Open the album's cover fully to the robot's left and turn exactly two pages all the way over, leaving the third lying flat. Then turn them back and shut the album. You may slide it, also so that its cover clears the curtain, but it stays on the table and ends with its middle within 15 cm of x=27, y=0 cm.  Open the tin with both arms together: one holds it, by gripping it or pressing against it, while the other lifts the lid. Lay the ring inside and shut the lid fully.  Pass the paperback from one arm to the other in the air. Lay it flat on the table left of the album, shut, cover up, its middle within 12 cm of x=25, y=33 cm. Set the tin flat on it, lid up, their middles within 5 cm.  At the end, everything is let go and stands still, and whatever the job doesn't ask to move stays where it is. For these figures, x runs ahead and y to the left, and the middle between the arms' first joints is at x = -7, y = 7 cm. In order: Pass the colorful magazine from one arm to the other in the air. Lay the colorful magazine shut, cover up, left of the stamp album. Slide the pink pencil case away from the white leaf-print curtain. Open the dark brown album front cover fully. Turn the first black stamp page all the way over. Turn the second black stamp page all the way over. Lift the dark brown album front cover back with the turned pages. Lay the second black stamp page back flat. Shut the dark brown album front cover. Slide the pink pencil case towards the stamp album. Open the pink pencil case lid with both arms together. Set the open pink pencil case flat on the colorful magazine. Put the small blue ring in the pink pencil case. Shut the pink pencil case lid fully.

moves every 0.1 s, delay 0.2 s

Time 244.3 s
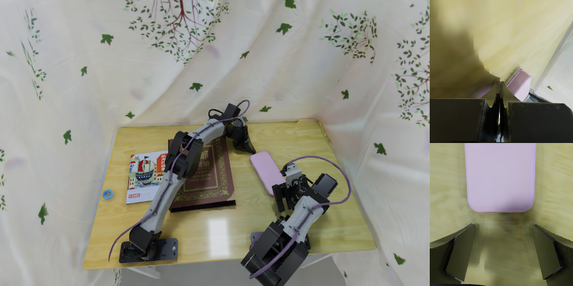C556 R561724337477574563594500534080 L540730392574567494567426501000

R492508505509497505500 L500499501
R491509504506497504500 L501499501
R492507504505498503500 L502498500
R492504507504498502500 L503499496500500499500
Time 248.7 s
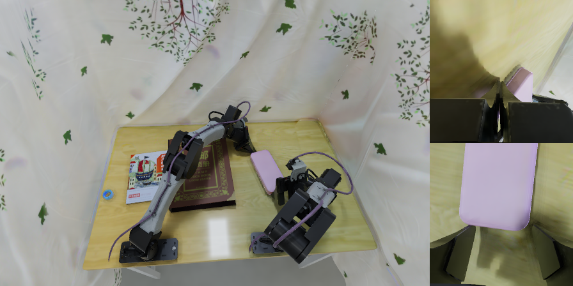C556 R559725342459568561591524535080 L541730392574567500567426500000

R498491503502500504500 L503501489496503499500
R498491503502500504500 L503500489496503499500
R498491503502500504500 L503500489496503499500
R498491503502500504500 L503501489496503499500
R498491503502500504500 L503500489496503499500
R498491503502500504500 L503500489496503499500
R498491503502500504500 L503500489496503499500
R498491503502500504500 L503500489496503499500
R498491503502500504500 L503500489496503499500
R498491503502500504500 L503500489496503499500
R498491503502500504500 L503501489496503499500
R499492504502500503500 L503500489496503499500
R500492504502501502500 L503500489496503499500
R501493504503501500500 L503501489496503499500
R502495504505502497500 L503501489496503499500
R502496503506502492500 L502501489496503499500
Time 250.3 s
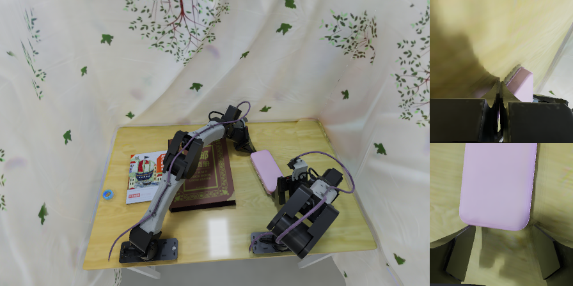C556 R559725342457567560590526535080 L541730392574567500567426500000

R501498503508501489500 L502501489496503499500
R500499502507500488500 L501501491496503499500
R500499502507499489500 L499501493496503500500
R502498500507500490500 L498501496496502500500
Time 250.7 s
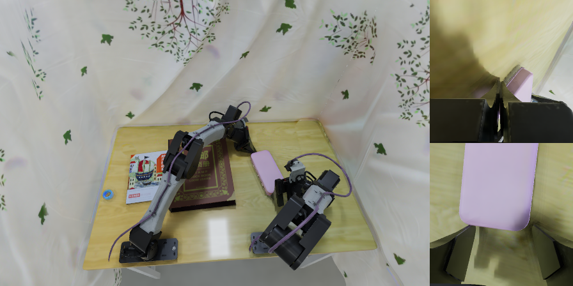C556 R558725342463568563592517535080 L541730391574567499567426499000

R503498498506500492500 L497502499497502500500
R505498497505501494500 L497502502497502500500
R508498496504501495500 L496504505
R508498497503503496500 L495508506
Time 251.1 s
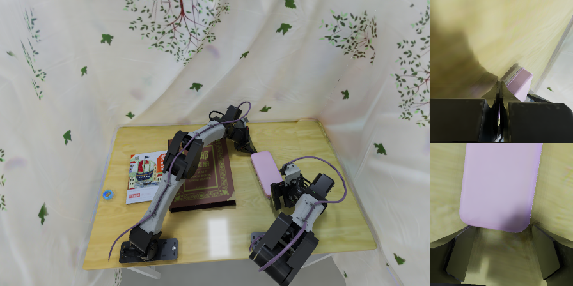C556 R557726340468568566593507537080 L542728390575566497566425500000

R506498497502504498500 L493515508500499502500
R501498499501504499500 L491520509500499503500
R499499500500505499500 L491521509501499503500
R497499501500505500500 L491521509501498504500
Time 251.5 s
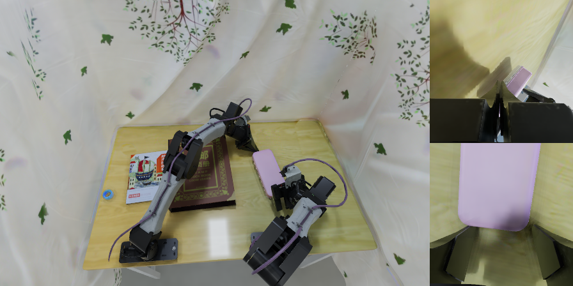C556 R559726340473567569594502535080 L543724389576564494564423500000

R496498502500504500500 L491521509501498504500
R499497503501503500500 L491521509501498503500
R501497503 L492520509501499503500
R503496503 L493517508501499503500
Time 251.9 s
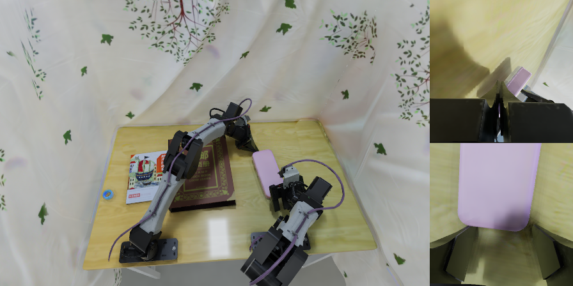C556 R558727339475568569594502533080 L543725389576564494564424500000

R503497503 L495509508502499502500
R503497502 L496500507502498501500
R503497502 L497498507502498501500
R502497502 L497498507502498501500
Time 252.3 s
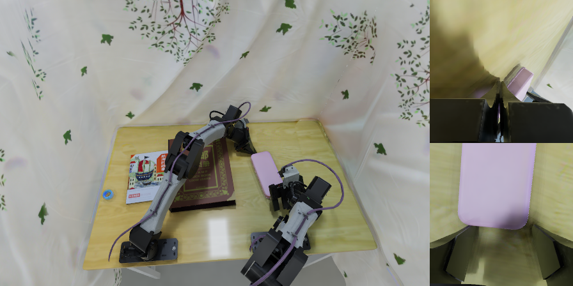C556 R558727340475567570595502532080 L542730390575565493566425501000

R502497501 L497498506
R502498501 L498498505
L498498504
L498498504
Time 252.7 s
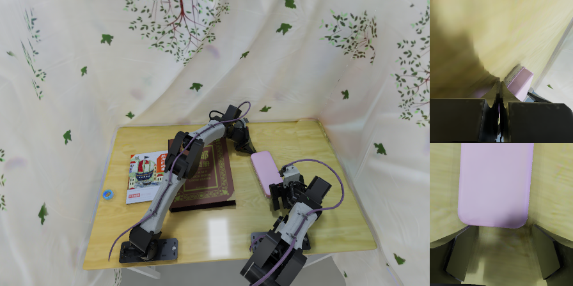C556 R558726340476567571595501531080 L541730390575566494566425501000

L498498504
L498498504
L498499504
L499499504
L499499503
L499498503
L499499503
L499499503
L499499503
L499499503
L499499503
L499499503
L499499502
L500499502
hold
R499502498
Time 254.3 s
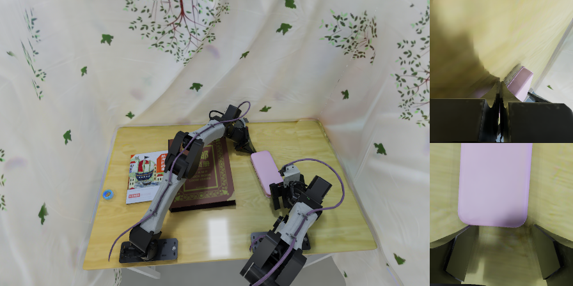C556 R559726341477566571595500531080 L541730391575566494566425501000

R499502498
R499502498
R498502498
R497502497
R496503496498499501500
R497503493498498501500
R497504490
R498503487
R497504485497499502500
R496503486497499503500
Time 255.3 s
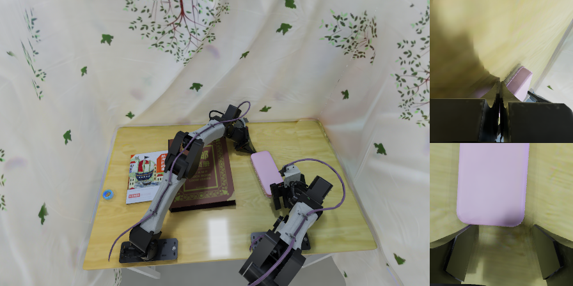C556 R560725341478566572595499531080 L541730391575566494566425501000

R494504487497499504500
R492504488496501505500
R491505489495502505500
R488505490494503505500
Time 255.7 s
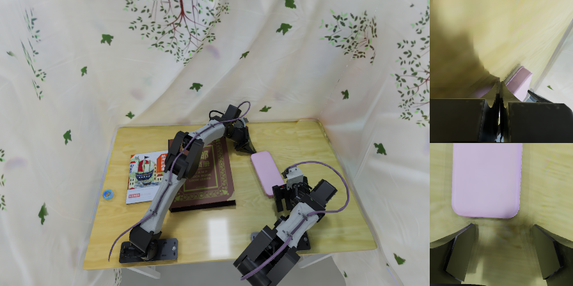C556 R562725339480566572596498529080 L541730391575566494566425501000

R486506489492505504500
R485507489491506504500
R486509488491506504500
R489512489490507504500
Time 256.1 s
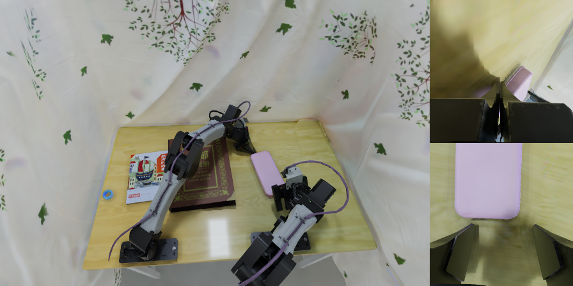C556 R561724339481565573596496528080 L541730391575566494566425501000

R491514490490506504500
R492514492491505504500
R495514495493505503500
R496513496494503502500
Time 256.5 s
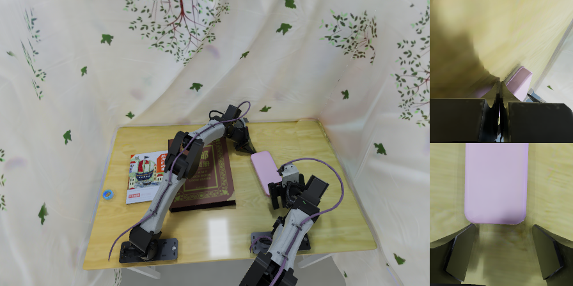C556 R558722340482566572596496528080 L541730391575566494566425501000

R496513496494502501500
R498513495494502501500
R499513495495503501500
R501512495496503501500 L500500498
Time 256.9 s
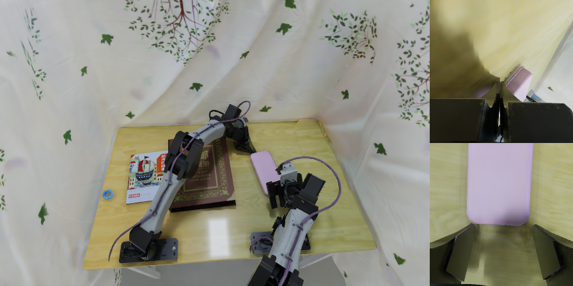C556 R556723341481568571596498528080 L541730391574567496567426501000

R501511495496503500500 L500499498
R501511495496503500500 L500500498
R501511495496503500500 L500500498
R501511495497502500500 L500499498
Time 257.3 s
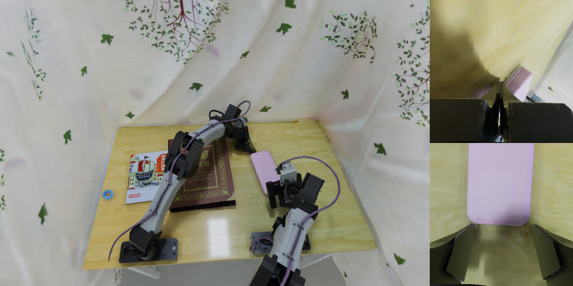C556 R556723340481568570596499527080 L541730391574567496567426500000

R500509495497501501500 L500499498
R499505495 L500499498
R499503496 L500499498
R498502497 L500500498
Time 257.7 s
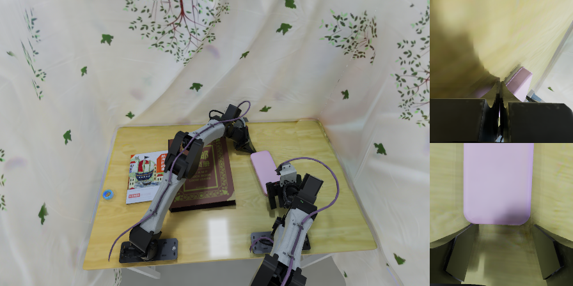C556 R556725340482570570597499526080 L541730391574567496567426500000

R499502497 L500500498
R499502497 L500500498
R499501497 L500500498
R498501497 L500500498
R498501498
R498501498
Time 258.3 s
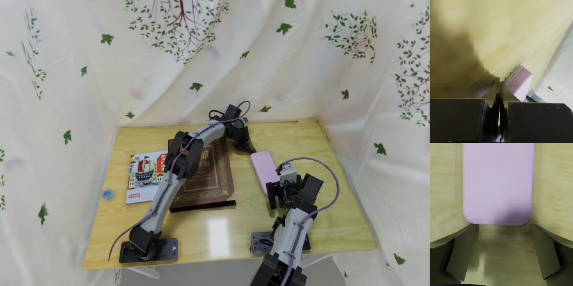C556 R556726340482570569597500525080 L541730391574567495567425501000

hold
hold
hold
hold
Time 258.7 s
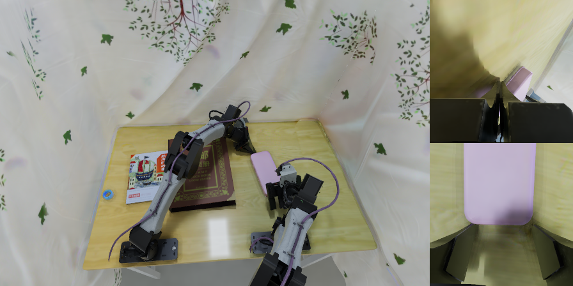C556 R556726339482571568597501525080 L541730391575566494566425501000

hold
R499500500
R499500499
R499500498
R500500497
R501500497
R501500497
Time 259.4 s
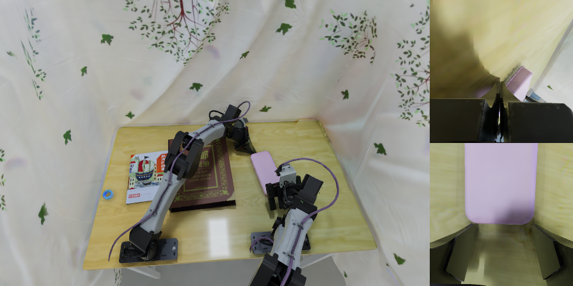C556 R556726339482571568597501525080 L541730391575566494566425501000

R499499499501500501500
R497498500501500501500
R496498502
R495498502
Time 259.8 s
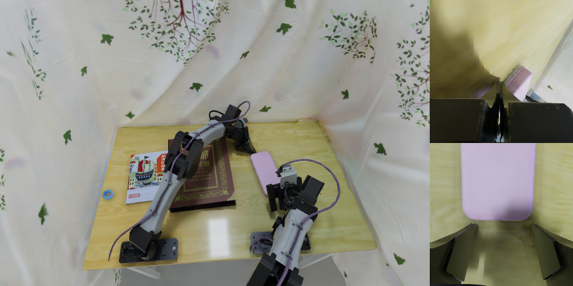C556 R557726338483571568597500524080 L541730391575566494566425501000

R494499503
R495499504
R497499503
R501499504501502499500
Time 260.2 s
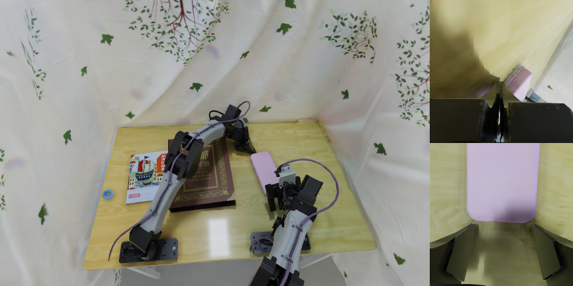C556 R555726338481571568596500527080 L541730391575566494566425501000

R503499504501503499500
R504499504501503499500
R504498504501503499500
R504498505502502498500
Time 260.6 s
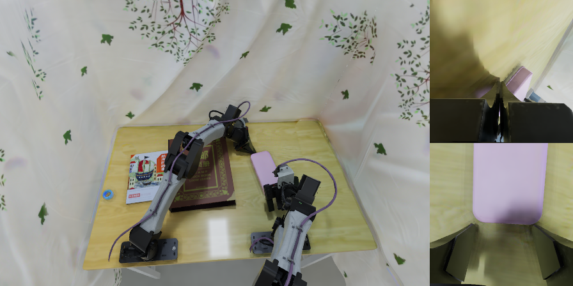C556 R554726338480571567596502527080 L541730391575566494566425501000

R504498504502502498500
R503498504
R503499503
R501499502
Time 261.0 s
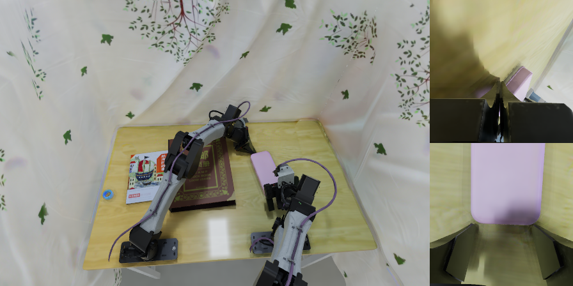C556 R554726339481571568597501526080 L541730391575566494566425501000

hold
hold
hold
hold
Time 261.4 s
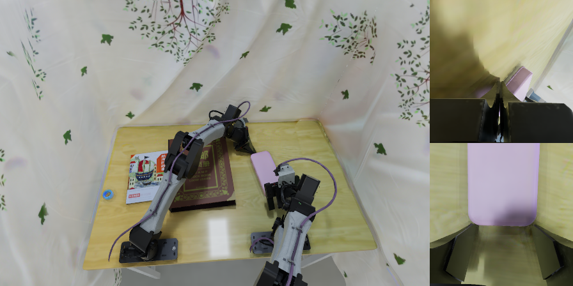C556 R555726339483570569597500525080 L541730391575566494566425501000

L501500500
R500500500
R500500501 L501500499
R500500502 L502500498
R499500502 L502500496
R499500502 L503499495
R499501502 L504500493
L506500493
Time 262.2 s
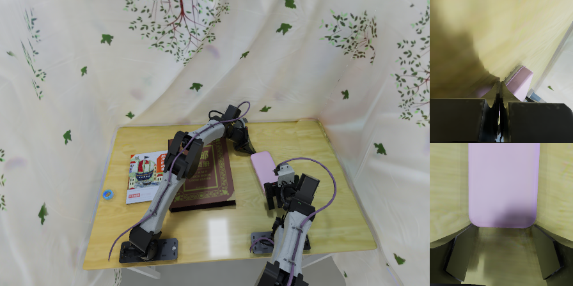C556 R554726340482570569597499526080 L540730390574567495567426501000

R500501502 L508500493
R499501502 L509500492
R499501502 L509500491
L509500491
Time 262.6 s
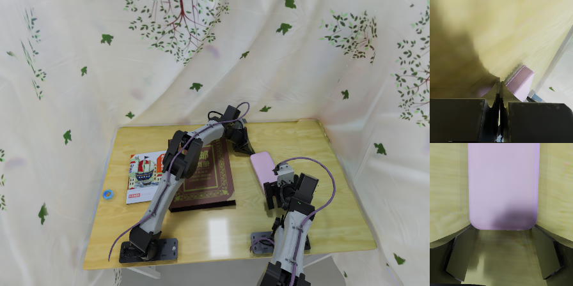C556 R554726340482570569597499525080 L539730390573568496568427501000

L510500491498502498500
L510500491498502498500
L510500491497502498500
L510500491498502498500
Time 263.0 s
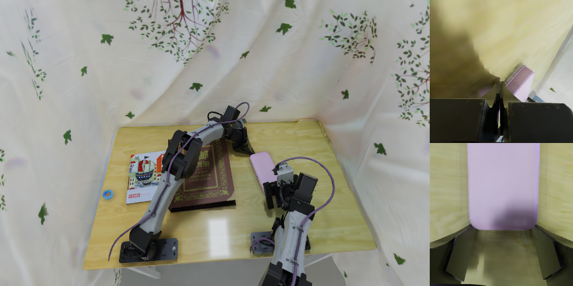C556 R554726340483571569597499525080 L539730390573568497568427500000

L509500491498502498500
L508500491498502498500
R499499502 L506500491497502498500
R499498502 L504500492497502498500
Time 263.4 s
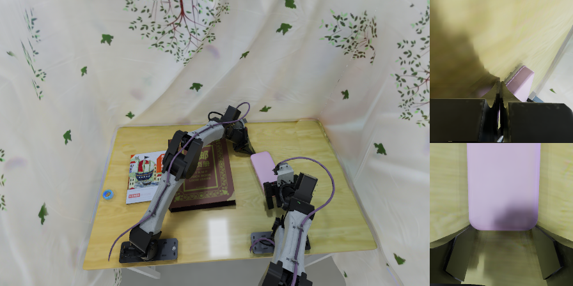C556 R554726340483571568597500524080 L540730390573568498568427500000

R498498501 L504500491497502499500
R498498501 L504500491497502499500
R498498501 L504500492497502499500
R498498501 L503500492497502499500
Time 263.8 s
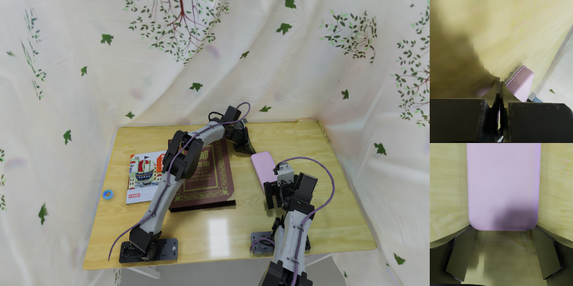C556 R555726340484571568597500524080 L540730390574568499568426500000

R498498501 L503499493498502498500
R498498501 L503499493498502499500
R498498501 L503500493498502499500
R498498501 L502500493498502499500
R498498501 L502499493498502499500
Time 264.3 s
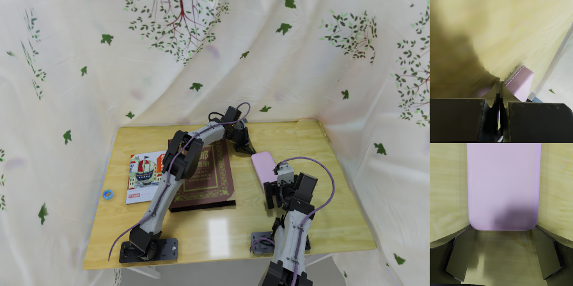C556 R555726340484571568597499524080 L541730390574567499567426500000

R498498501 L502500493497502499500
R498498501 L502500493497502499500
R498498501 L502499493497502499500
R498498501 L502500494498502499500
R498498501 L502500494498502499500
R498498501 L502500494498502499500
R497498502501498502500 L502500494498502499500
R495497502501497502500 L502500494498502499500
R495495502501497505500 L502500494498502499500
R494493503501496507500 L502500494498502499500
R494492503500496509500 L502499494498502499500
R493488505500495510500 L501500495
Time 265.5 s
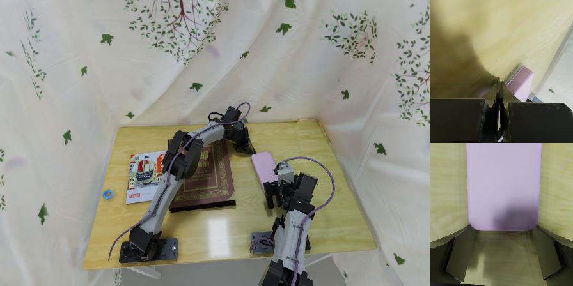C556 R555727340483572568597501523081 L541730390574567499567426500000

R493486505501496511500 L501500495
R493486505501496512500 L500501495
R493486505502496512500 L500501495
R493485505501497513500 L500501495
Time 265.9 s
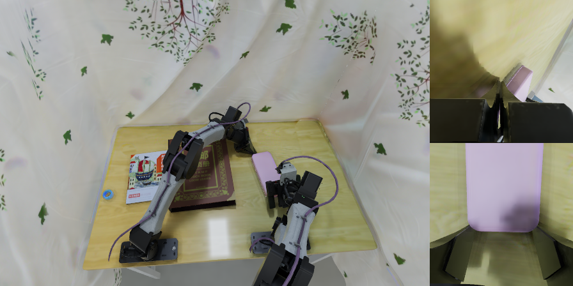C556 R555727340478573565597508524081 L541730390575566498566425500000

R494485505501497513500 L499502495
R494485505501498513500 L499502495
R495486505501498511500 L499502496
R496486505502499510500 L498503496
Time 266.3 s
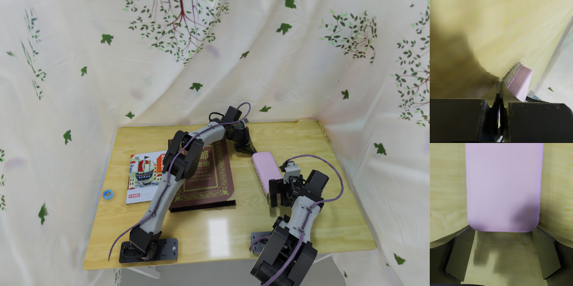C556 R555726340472572563596517523081 L542729389575566498566425499000

R495487505502499508500 L498503496
R495487505503499507500 L498503496
R495488505503499505500 L498503496
R495488505503499505500 L498503496
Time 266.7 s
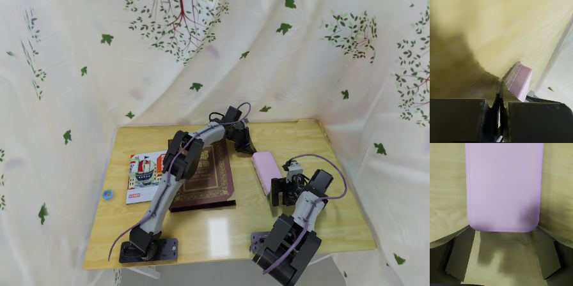C556 R555725340468572562595522523081 L542729389575566498566424499000

R495488505503499505500 L498503496
R496488505503500505500 L498503496
R496488505503500505500 L498503496
R496488505503500505500 L498503496
R495488505503499506500 L498503496
R495488505503499506500 L498503496
R495488505503499505500 L498503496
R495488505503499505500 L498503496
R495488505503499505500 L498503496
R494487504503499506500 L498503496
R493486504503499507500 L498503496
R492484504503498510500 L498503496
R491482504503498512500 L498503496
R491480504502498515500 L498503496
R491478505502498517500 L497503497
R492478505502498519500 L497503497
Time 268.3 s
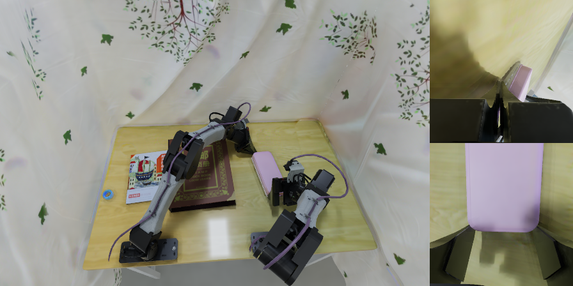C556 R555725339465571561594526523081 L542729389576565497565424499000

R493477507503498519500 L497503498
R493478506503498519500 L497503498
R493478506503499519500 L497503498
R494478507503500519500 L497503498
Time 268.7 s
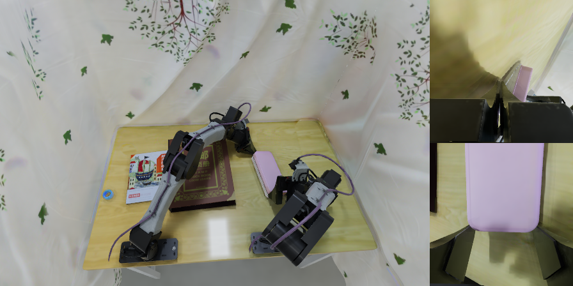C556 R555723339456568558589540521081 L542729389576565497565424499000

R495478507502500519500 L497503498
R496479508503501517500 L497503498
R497480509503501515500 L497503498
R496481508504502511500 L497503498
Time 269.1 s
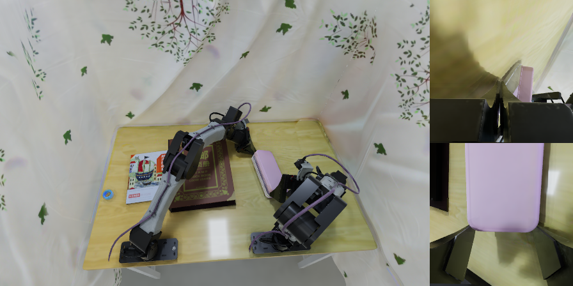C556 R556722339448564556584551519081 L542729389576565497565424499000

R496482509505502509500 L497503498
R496482509505502508500 L497503498
R497482509506502508500 L497503498
R497482509506502508500 L497503498
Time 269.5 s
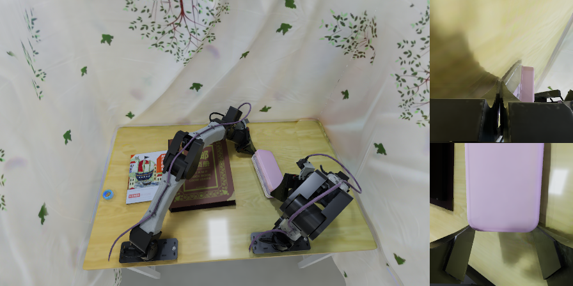C556 R556721339445562556581555519081 L542729389576565497565424499000

R497482509506502508500 L497503498
R496482509505502508500 L497503498
R496482509505502508500 L497503498
R496482509505502508500 L497503498
R497482509506502507500 L497503498
R497482509505502508500 L497503498
R497482509505502507500 L497503498
R497482509506502507500 L497503498
R496482509506502508500 L497503498
R496482508506502509500 L497503498
R495481508505501512500 L497503498
R495481508505502515500 L497503498
R496481508504502518500 L497503498
R496481508503502520500 L497503498
R498480508502503521500 L497503498
R498480508502503521500 L497503498
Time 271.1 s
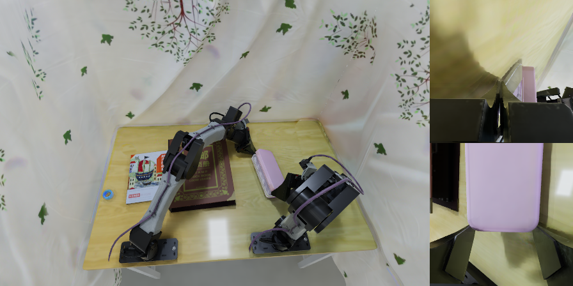C556 R556721340441558556577562517081 L542729389576565497565424499000

R499481508502504520500 L497503498
R500482509502504519500 L497503498
R501483509502504516500 L497503498
R501484509502504514500 L497503498
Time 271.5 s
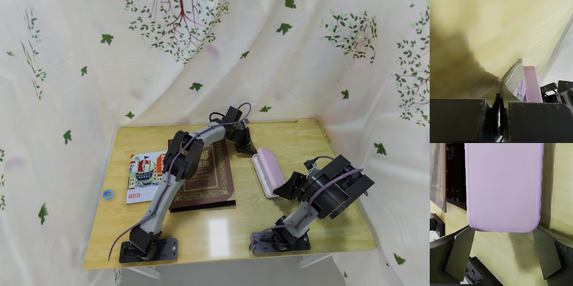C556 R557720340433550555567573515082 L542729389576565497565424499000

R500485509503504511500 L497503498
R500486509504505509500 L497503498
R499486509504505508500 L497503498
R499486509504504508500 L497503498
